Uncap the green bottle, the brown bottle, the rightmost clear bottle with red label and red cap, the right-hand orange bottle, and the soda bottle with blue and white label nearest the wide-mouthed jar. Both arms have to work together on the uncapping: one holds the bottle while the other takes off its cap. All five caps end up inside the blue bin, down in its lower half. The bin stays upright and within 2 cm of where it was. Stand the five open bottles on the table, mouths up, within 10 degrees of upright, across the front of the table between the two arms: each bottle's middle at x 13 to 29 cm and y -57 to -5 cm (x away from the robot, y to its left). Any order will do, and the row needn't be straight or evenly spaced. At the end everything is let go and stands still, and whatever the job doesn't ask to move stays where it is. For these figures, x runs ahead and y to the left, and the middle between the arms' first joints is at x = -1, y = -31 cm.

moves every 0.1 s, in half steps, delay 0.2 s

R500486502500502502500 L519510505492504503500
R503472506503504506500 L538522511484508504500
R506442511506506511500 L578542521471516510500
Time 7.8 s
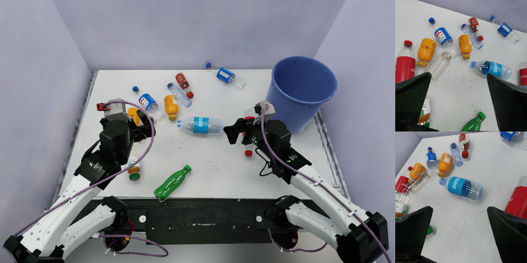C560 R532682368452525584586534538091 L447669366503527596596473504091

R509410517510510515500 L607548529461520512500
R511378523513514520500 L632546530459522510500
R511358523518514524500 L637548529459518508500
R517358520516516526500 L638554521463516507500
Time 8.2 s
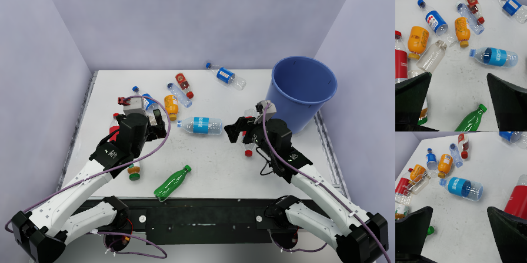C560 R533677369453524585585538536091 L461680370509547588599484499091

R521368517514516524500 L636548519466512505500
R522372515512518525500 L638546517472508502500
R522372513512516525500 L640546516476506501500
R524372511512516525500 L643544514482504501500
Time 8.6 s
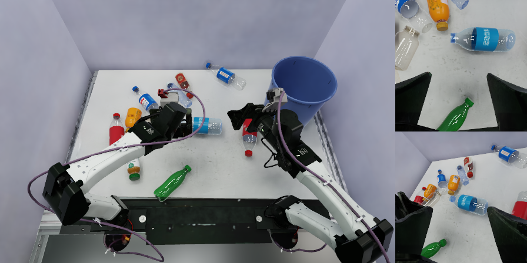C560 R534659372456512589583545534091 L483692374512566575599491492091

R525374508510516525500 L646540515486502500500
R527376506510516525500 L650532515492500497500
R527376502510514525500 L647526513497500494500
R526380500512514525500 L647522511503498493500
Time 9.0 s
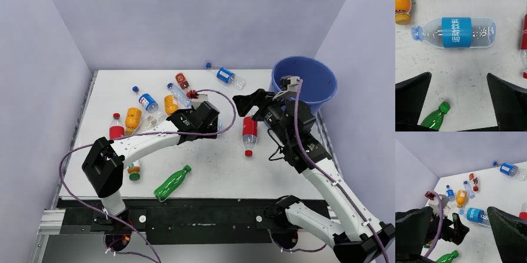C560 R536642373461503592579553532091 L506703376513573567599494488091

R526384498510512525500 L647516509507498493500
R526386496510512525500 L645512509512496488500
R527388494510512525500 L639512508514494486500
R525400492509510521500 L616508506514492486500
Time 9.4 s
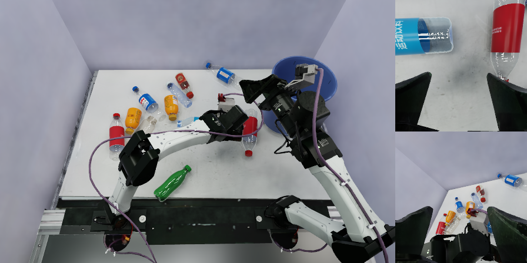C560 R539627373465495594574560531091 L531710377518573566598490483091

R523414491509508519500 L600500508514490484500
R521434491506508515500 L572494508512490486500
R517446493506506511500 L550488509510490488500
R513460494503506508500 L526482510509492493500
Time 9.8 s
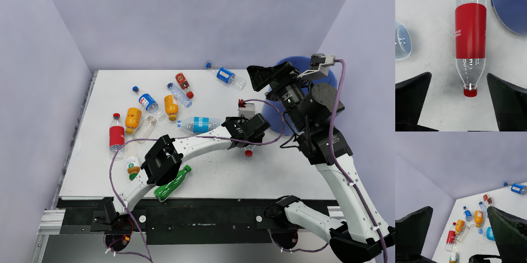C560 R541616372469488594569565531091 L549715376523570568597485482091

R512466496505504505500 L512480510509492495500
R512472496505504503500 L503480510508492497500
R509474495505504503500 L503480508508492497500
R509474495505504503500 L503480508508494497500
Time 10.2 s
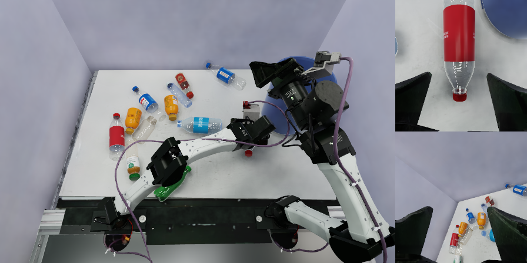C560 R542614372470488595568567530091 L552715376524568569597483483091

R507474495505502503500 L503480508506494497500
R507472495505502503500 L505480507506494497500
R507472495505502503500 L505480507506494497500
R507472495505502503500 L503482508506494497500
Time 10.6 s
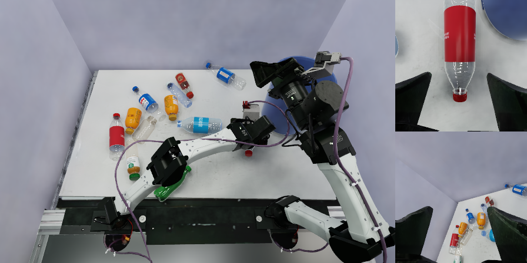C560 R542614372471488595568567529091 L552715376523568569597483483091

R507472493507502503500 L503484506506494497500
R507470493507502503500 L503486506506494497500
R507470493507502503500 L501484506506494497500
R507470493507502503500 L501486506506494497500
R509470493507502503500 L501486506506494497500
R507470493507502503500 L501484506506494497500
R507472493507502503500 L501486506506494497500
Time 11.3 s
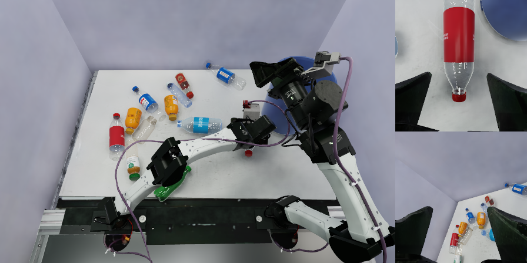C560 R542614372471489595568567529091 L552715377524568570597483484091

R507476495 L501486506506494497500
R507478495 L501486506506494497500
R507478495 L501486506506494497500
R507478495 L501484506506494497500
R507478495 L503486504506496497500
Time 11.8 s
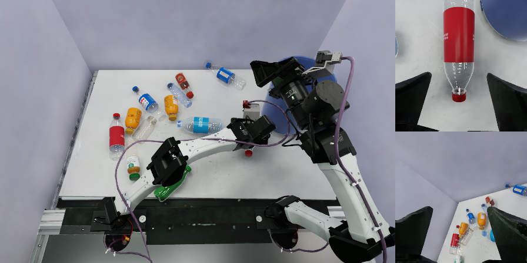C560 R542614372471488595568567529091 L552715377524568570597483484091

R507478495 L503486504
R505480495 L504488501
R504484497 L504488501
R502492498 L504488501
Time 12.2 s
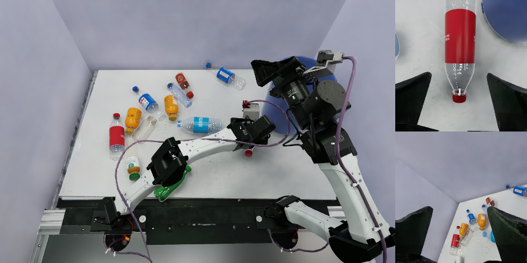C560 R542612372471487595568567530091 L552714377523567571597483485091

L504488501
L504488501
L504488501
L504488501
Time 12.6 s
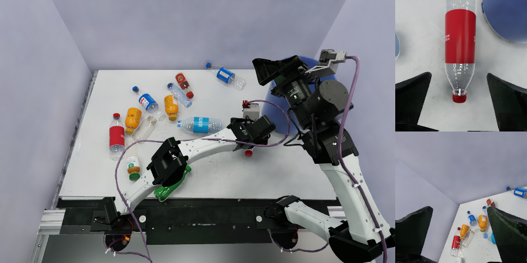C560 R543611372472486595568567530091 L552714377522567571597483485091

L505490503
L503490504
L509516517
L512536527
L512548531
L512562529
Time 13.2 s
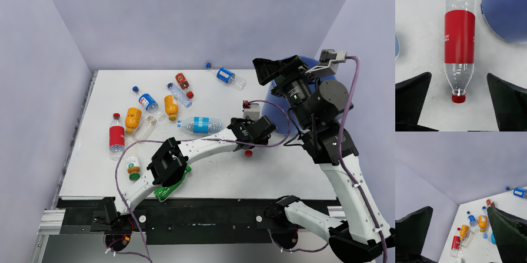C560 R543611372472486595568567530091 L553714377524566572597482485091

L508562529
L506550529
L505536532
L504526530
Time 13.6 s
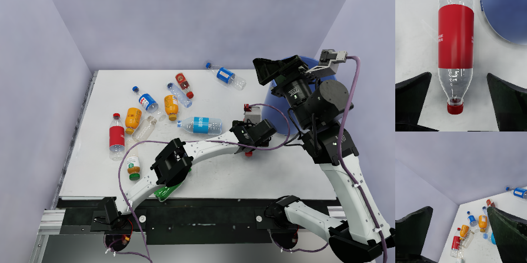C560 R543611372472486595568567530091 L555723379523566572597482485091

L506520529
L508516527
L508514527
L508516525
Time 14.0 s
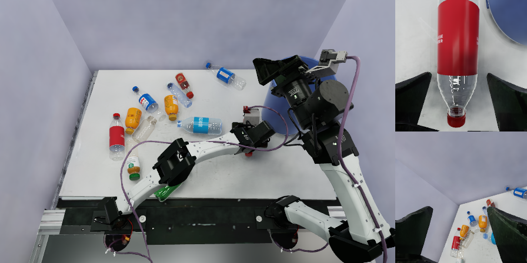C560 R543611372472486595568567530091 L555727380522566572597483486091

L506512525
L505508521
L503504520
L503500518
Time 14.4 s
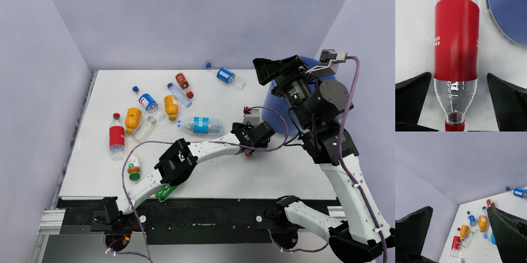C560 R543611372472486595568567530091 L556729381522566572597483486091

L503500518
L503500518
L501500518
L501500518
L501500518
L501500518
L501500518
L501500518
L500500516
L501500518
L501500518
L500502516
L501500518
L500502516
L500502516
L500502516
L500502516
L501502518
L500502516
L501502510
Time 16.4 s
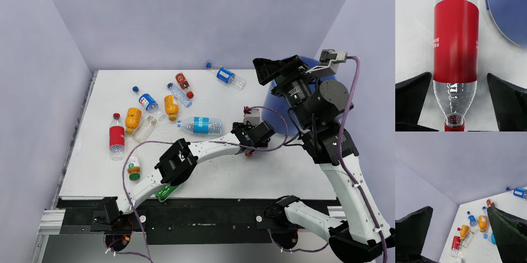C560 R543611372472486595568567530091 L556729382523565572597482486091

L503502504
L504502499
L504502499
L504502499498502500460
